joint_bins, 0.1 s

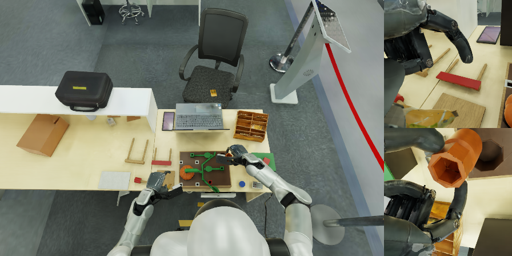R joints -56 -32 62 -82 9 16 33, 467 -178 150, 0 26 -96, 98 19 5, 37, tips 27 107 127, 18 151 137, 2 107 74, -20 110 78, -39 109 74. L joints -5 17 -19 -119 -51 -28 17, 342 173 180, 17 -35 -92, -98 -7 -16, 56, tips 55 -101 121, 63 -164 129, 28 -105 68, 7 -114 72, -12 -119 68. Camera 79 48 1291, 46 -1 -89, -4 -100 -1

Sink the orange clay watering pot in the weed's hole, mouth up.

126 131 128 132 128 129 127 0 128 128 128 128 128 128 128 128 128 128 128 128 128 128 128 128 128 128 128 128 128 128 157 128 128 128 128 128 128 128 128 128 128 128 128 128 128 128
